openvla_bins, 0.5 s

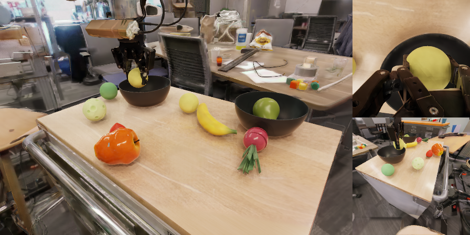R -117 -113 646, 6 88 47, -88 -18 44, 49. Camera 292, -3 -88 -47

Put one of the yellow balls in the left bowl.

128 148 142 128 129 128 28
